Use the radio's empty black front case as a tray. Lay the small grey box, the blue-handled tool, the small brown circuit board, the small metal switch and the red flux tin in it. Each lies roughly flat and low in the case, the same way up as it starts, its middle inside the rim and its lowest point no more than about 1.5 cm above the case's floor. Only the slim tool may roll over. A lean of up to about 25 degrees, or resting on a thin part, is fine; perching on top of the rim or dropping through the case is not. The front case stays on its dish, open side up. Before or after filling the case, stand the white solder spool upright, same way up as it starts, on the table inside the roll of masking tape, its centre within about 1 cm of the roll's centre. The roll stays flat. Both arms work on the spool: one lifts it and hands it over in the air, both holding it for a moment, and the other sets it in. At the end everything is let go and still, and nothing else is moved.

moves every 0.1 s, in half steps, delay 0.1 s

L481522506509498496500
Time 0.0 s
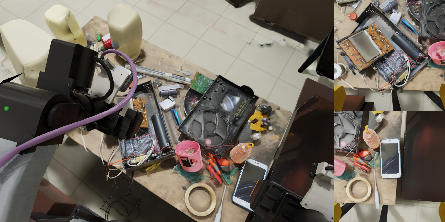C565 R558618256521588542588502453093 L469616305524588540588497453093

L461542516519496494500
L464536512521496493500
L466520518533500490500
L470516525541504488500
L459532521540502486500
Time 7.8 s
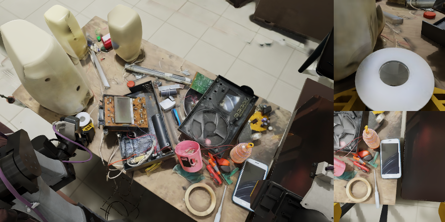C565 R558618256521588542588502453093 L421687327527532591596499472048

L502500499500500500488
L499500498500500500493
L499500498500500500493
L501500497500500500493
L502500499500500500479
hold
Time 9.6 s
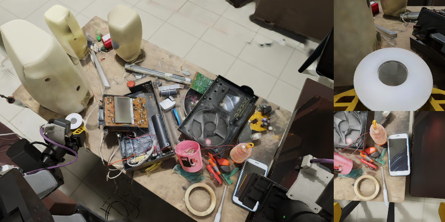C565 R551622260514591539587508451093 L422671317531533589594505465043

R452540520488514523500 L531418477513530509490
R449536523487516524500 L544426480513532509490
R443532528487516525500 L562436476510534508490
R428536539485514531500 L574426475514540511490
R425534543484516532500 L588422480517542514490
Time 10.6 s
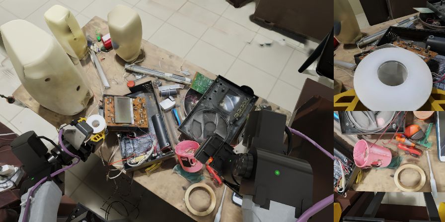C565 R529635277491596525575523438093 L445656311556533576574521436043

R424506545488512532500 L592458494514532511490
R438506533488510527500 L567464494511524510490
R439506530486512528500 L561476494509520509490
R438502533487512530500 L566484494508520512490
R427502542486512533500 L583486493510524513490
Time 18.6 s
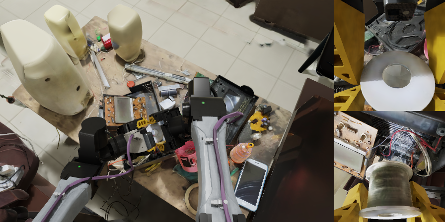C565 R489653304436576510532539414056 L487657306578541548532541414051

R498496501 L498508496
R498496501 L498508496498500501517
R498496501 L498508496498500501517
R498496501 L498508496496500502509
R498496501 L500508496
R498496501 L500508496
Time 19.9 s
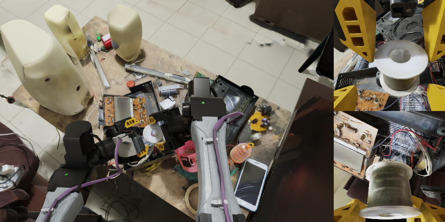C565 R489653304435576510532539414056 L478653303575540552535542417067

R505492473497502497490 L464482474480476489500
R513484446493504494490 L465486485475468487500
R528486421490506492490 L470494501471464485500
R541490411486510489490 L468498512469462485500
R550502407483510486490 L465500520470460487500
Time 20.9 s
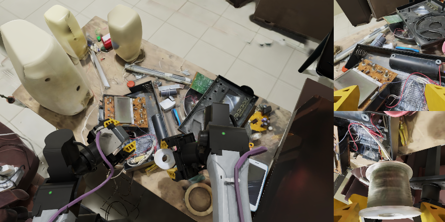C565 R500651283441580509525529408056 L468647304559542569566523429063

R561540431479502483490 L477496541481468493500
R571548419475504483490 L474490549481464493500
R558538434477502484490 L477492541487470495500
R556542435476502485490 L477488546489470494495
R557546432474502486490 L477486550489468494495
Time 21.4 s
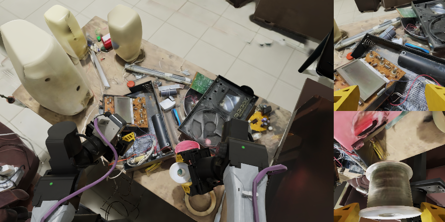C565 R509656276446584507522522405056 L465649309551548571577512437061

R568556423468504484490 L475482562488464492500
R556544435474504486490 L479482551493470494500
R553550437471502485490 L476482559491466495500
R552558435467502484490 L476484568489462494500
R549556438467502486490 L478482567489466494500
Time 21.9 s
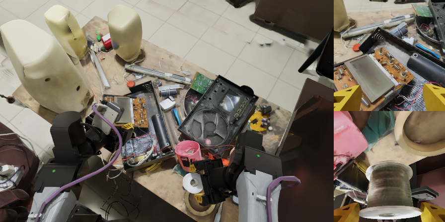C565 R519663269451587502518512402056 L463648316542554573586503449059

R543562445471502489490 L475488575486460493495
R534570454474498492490 L473492580483456492500
R524562461476496496490 L476498592476452491500
R518548468479494497490 L474506593474448490500
R514534474483494497490 L475516586469448490500
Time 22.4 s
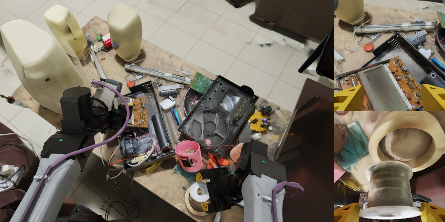C565 R523669265454589498515506401056 L462647331530561573594493468054

R511528471483496497490 L475526580465448492500
R510528469481496498490 L477534574462448493494
R509528467481496498490 L477538570460448494494
R508524470481496498490 L478546563458450495500
R504514476487498499490 L480552557455450494500
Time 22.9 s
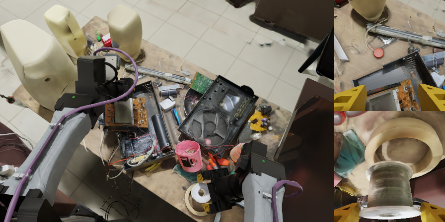C565 R525672263456589494517502401056 L460650348517573567598482495049

R501504484491498500490 L481560550454450495500
R497498488494500501490 L483566545453452497500
R495498489 L486572537453452497500
R494498492 L485578531451452498500
R495498494 L487582524450452501500
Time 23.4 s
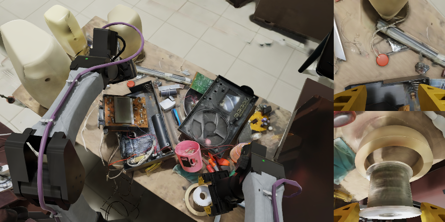C565 R525673262457590492518499402056 L460656362508585552595477523049

R496498495 L488588517448454502500
L488594508446454502500
L488598499444454503500
L488600488448462506500
L489596476453470508500
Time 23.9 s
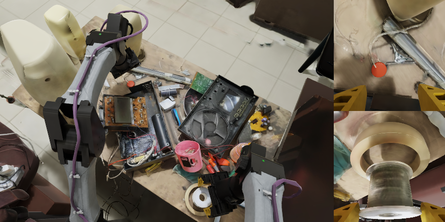C565 R525673261456589490518498402056 L461667373503594534585479549049

L489586466460476509500
L490574467466482511500
L489564470472488511500
L488560475476492511500
L488560473479494512500
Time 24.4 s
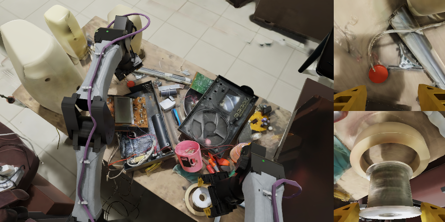C565 R525673261456589490518498402056 L462675372502597524580484557049

L489558476481494511500
L491560480482494513500
L491566480482496513500
L491562480482496513500
L489552481483496512500
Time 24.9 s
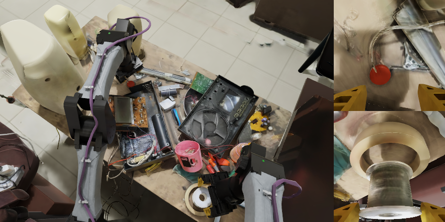C565 R525673261456589490518498402056 L462678372501598521580486558049

L487546482485496511500
L485544482485496511500
L485542482485496511500
L487542482485496511500
L487538482487496510500
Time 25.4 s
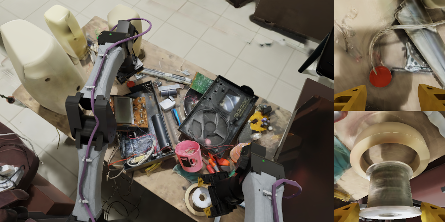C565 R525673261456589490518498402056 L461681371500598519580489559049

L493522484491498509500
L496506491495500504500
L499502492
L500502496
hold
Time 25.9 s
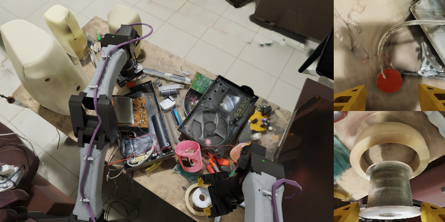C565 R525673261456589490518498402056 L460683370496599516579494560049

hold
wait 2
R500506500 L498510496499508498500
R499514498 L499518492497514499500
R500522500 L499524494499514498500
R502524505 L502510510507510497500
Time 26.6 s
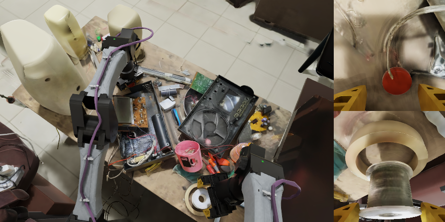C565 R524674259455589488518496402056 L460689365495600508581499558049

R506528513505500498490 L504496523513506494500
R507528515507500497490 L504498523511506495500
R507524515505500498490 L504498523511504495500
R507522516507500497490 L504498523511504495500
R507524516505500498490 L504498523511504495500
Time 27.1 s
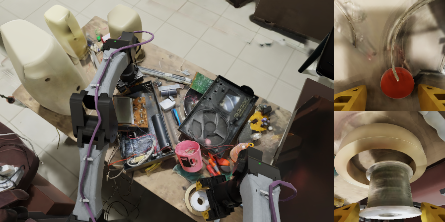C565 R524677259455589488517496402056 L460689366495599509582499557048

R507524516505500498490 L504498523511504495500
R507526516507500497490 L504498523511504495500
R507526516507500497490 L504498523511502495500
R507528516505500498490 L505498520511502495500
R507528516507500497490 L505498520511502495500
R507530516507500497490 L505498520509502496500
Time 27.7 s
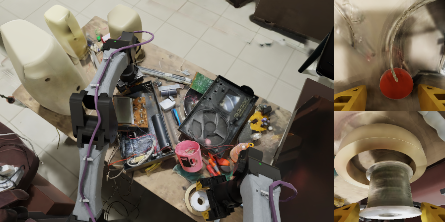C565 R524677259455588488517496402056 L460689366495599510583498556048

R507530516507500497490 L505498520509502496500
R509532516507498497490 L505498520509502496500
R509532516507498497490 L505498520509502496500
R509534516506498495490 L505498520509502496500
R509534516506498495490 L505498520509502496500
R509536516506498495490 L505498520509502496500
R509536516506498495490 L505498520509502496500
R509536516506498495490 L505498520509502496500
R509536516506498495490 L505498520509502496500
R507536516506498495490 L505498520509502496500
R509536516506498495490 L505498520509502496500
R509536516506498495490 L505498520509502496500
R507536516506498495490 L505498520509502496500
R509536516506498495490 L505498520509502496500
R509536516506498495490 L505498520509502496500
R509536516506498495490 L505498520509502496500
R507526515510498493490 L504496518509500496500
R507516515514498492490 L501494517509500496500
R506510513517498490490 L500492515509500496500
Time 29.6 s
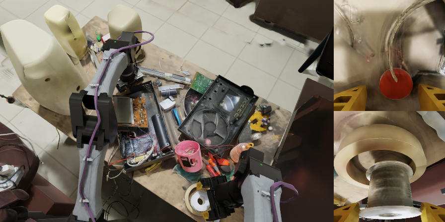C565 R524677259454588490516497401056 L460689366495599510583498556048

R507510515516498491490 L500492515509500496500
R507506515516498491490 L500494515509500496500
R507500515516498491490 L498494514507500497500
R506494513517498490490 L497494512507500497500
R507496515516498491490 L497494512507500497500
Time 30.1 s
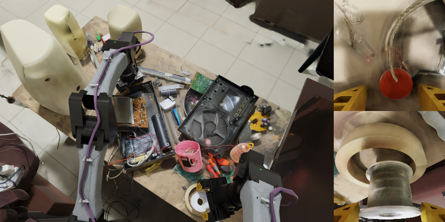C565 R524676258456589494516501401056 L460689366495599511583498556048

R507492515516498491490 L497494512507500497500
R507488515516498491490 L497494512507500497500
R507490515516498491490 L497494512507500497500
R507490516514498492490 L497494512507500497500
R507492516514498492490 L497494512507502497500
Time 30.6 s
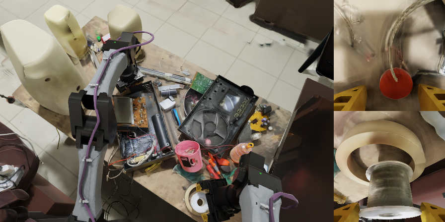C565 R524676258457590495516503401056 L460689366495599511583498556048

R508494518512498492490 L497494512507500497500
R508494518512498492490 L497494512507500497500
R508492518512498492490 L497494512507500497500
R507492516512498492490 L497494512505500498500
R506494513510498493490 L497494512505500498500
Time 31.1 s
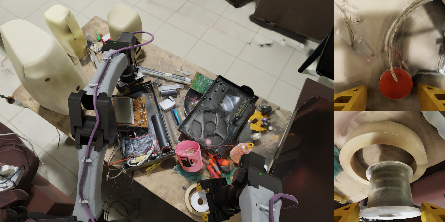C565 R524675259458591498516505401056 L460689366496599511583497556048

R506498508505498496490 L497494512505500498500
R504502505 L497494512505500498500
R503504501 L497494512505500498500
R503502501 L497494512505500498500
L497494512505500498500
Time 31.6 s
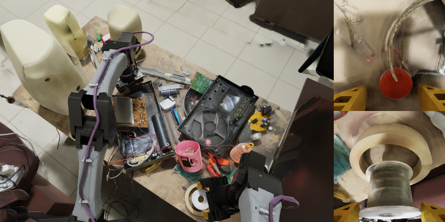C565 R524675260459591500517508402056 L460689366496599511583497556048

L497494512505500498500
R503508501496500502490 L498490514507500497500
R502516504493500503490 L496486515507500497500
R502522504491500504490 L496486515507500497500
R502526505489500505490 L496484515507500497500
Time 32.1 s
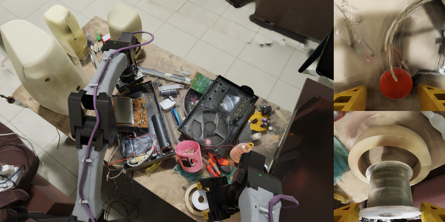C565 R524676260459591498517505402056 L460689366496599511583497555048

R503516507493500503490 L498484514507500497500
R504512509495500502490 L496484515507500497500
R504512509495500502490 L496484515508498499500
R504512509495500502490 L496486515508498499500
R503512507495500502490 L496488515506498499500
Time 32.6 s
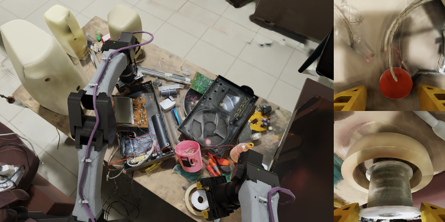C565 R525679260457590494517501401056 L460689366496599511583497555048

R502510505 L496490515506498499500
R502508505496500502490 L496492515506498499500
R502508504 L498492510
R502508504495500502490 L500494504
R502508504495500502490 L501496502
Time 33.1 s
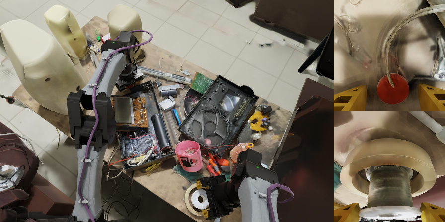C565 R525680260457590493517501401056 L460689368497599514583495555048

R502508504495500502490
R502506504
R502504504 L499496498
L499496498
hold
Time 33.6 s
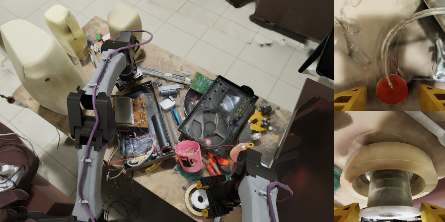C565 R525681261457590492517500401056 L460689368497599515583494555048

hold
hold
L500504496
L499504494
L499504494
